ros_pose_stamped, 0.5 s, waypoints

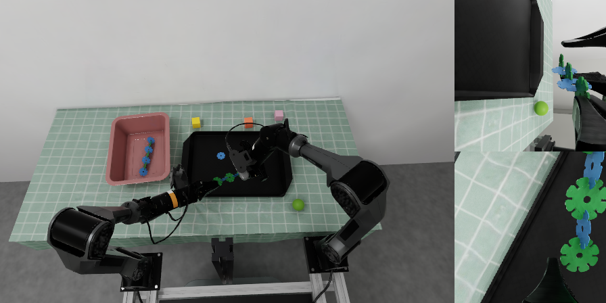R 270 -61 125, 0 31 -95, 92 38 13, 47. L 216 49 144, 40 -87 -30, 0 -33 95, 1. Camera -111 20 932, 49 -3 -87, -8 -100 -1
right_pose: {position: {x: 0.2701, y: -0.0615, z: 0.1247}, orientation: {x: -0.540, y: -0.826, z: -0.133, w: 0.087}}
right_gripper: {position: 0.0472}
left_pose: {position: {x: 0.2157, y: 0.0491, z: 0.1437}, orientation: {x: 0.797, y: 0.118, z: 0.164, w: 0.569}}
left_gripper: {position: 0.0012}

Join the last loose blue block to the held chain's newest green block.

right_pose: {position: {x: 0.3438, y: -0.0486, z: 0.1226}, orientation: {x: -0.683, y: -0.720, z: -0.108, w: 0.059}}
right_gripper: {position: 0.0483}
left_pose: {position: {x: 0.2136, y: 0.0517, z: 0.1441}, orientation: {x: 0.795, y: -0.136, z: 0.335, w: 0.487}}
left_gripper: {position: 0.0000}
